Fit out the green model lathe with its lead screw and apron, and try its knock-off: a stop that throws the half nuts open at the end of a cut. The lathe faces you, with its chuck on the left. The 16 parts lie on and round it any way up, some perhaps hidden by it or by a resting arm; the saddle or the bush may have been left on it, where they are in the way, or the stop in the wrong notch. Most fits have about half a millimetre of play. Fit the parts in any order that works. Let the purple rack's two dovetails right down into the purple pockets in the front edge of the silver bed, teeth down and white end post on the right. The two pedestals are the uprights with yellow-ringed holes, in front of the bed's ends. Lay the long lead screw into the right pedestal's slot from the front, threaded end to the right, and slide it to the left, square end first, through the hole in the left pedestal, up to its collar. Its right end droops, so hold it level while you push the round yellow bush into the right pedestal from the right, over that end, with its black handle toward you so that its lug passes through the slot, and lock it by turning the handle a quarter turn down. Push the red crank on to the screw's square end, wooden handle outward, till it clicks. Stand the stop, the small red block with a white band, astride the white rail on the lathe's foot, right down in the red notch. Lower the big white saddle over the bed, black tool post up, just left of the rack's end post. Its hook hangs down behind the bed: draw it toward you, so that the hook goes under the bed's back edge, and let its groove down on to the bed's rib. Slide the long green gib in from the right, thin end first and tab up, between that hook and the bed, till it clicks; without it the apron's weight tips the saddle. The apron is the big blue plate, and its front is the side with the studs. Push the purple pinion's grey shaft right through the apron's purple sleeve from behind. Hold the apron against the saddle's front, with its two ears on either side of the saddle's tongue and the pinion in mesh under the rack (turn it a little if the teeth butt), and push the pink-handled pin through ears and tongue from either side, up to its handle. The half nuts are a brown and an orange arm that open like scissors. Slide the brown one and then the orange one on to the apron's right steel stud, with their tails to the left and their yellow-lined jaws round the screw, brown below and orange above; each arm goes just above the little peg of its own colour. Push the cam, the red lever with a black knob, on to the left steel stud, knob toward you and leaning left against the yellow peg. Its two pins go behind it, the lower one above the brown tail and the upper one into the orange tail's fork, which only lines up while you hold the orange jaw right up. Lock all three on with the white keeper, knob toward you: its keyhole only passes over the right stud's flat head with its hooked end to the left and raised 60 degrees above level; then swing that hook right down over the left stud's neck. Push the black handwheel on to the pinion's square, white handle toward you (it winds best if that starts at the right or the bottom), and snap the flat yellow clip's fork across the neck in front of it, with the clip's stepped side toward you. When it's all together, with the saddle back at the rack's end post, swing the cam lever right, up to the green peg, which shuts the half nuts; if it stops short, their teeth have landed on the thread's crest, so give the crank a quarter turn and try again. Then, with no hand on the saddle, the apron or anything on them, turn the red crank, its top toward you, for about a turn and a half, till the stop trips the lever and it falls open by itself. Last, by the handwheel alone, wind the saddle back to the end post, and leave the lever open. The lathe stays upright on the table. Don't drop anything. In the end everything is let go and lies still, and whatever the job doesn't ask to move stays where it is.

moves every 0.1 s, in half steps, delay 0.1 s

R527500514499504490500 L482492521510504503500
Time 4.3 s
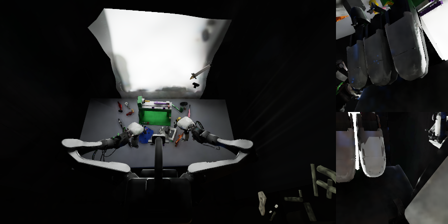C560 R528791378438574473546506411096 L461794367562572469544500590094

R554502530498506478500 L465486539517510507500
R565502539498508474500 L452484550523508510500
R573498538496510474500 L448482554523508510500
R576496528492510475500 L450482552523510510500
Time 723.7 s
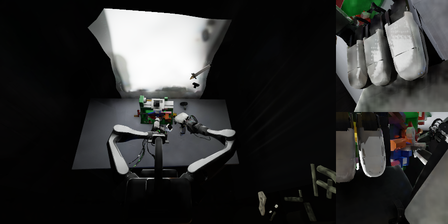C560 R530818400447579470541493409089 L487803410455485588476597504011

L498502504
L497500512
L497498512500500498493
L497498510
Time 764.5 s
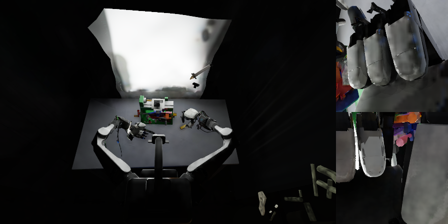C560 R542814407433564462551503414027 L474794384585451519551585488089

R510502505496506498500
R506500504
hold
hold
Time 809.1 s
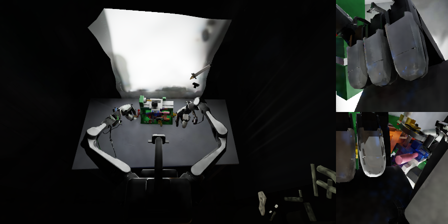C560 R532794393440521423535420451089 L444813421594532492503516599014

L501524514
L502518520
L502514522
L502510524
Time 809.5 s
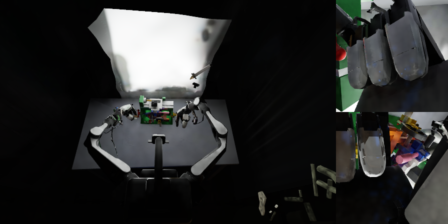C560 R532794393440521423535420451089 L444816424594532491503517598014

L502508524
L500504526
L500502528
L500498526
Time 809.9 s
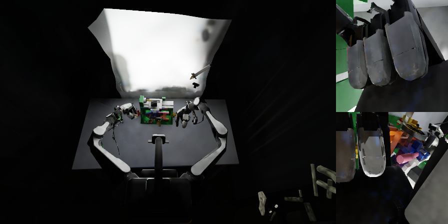C560 R532794393440521423535420451089 L445817428594532491504517598014

L500494526
L498488524
L498486524
L496480520
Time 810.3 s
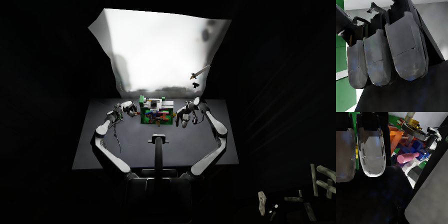C560 R532794393440521423535420451089 L445816432594533491504518598014

L495476518
L497474514
L499474508
L498476502
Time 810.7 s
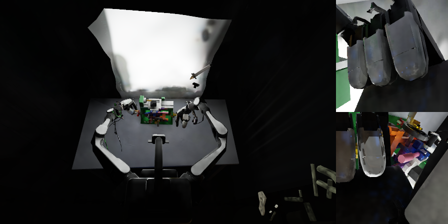C560 R532794393440521423535420451089 L445811435594532492503517599014

L498478498
L498480494
L499480490
L499480488
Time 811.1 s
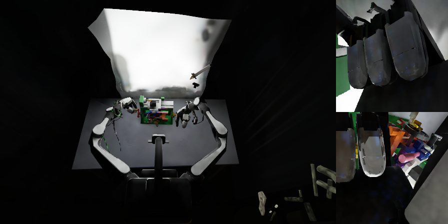C560 R532794393440521423535420451089 L445807434595532492503517599014

L499482486
L497486482
L496490478
L497496486
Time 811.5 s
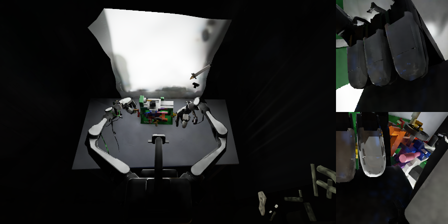C560 R532794393440521423535420451089 L445804431594533491504516599014

L497498488
L497498486
L497498484
L499500484
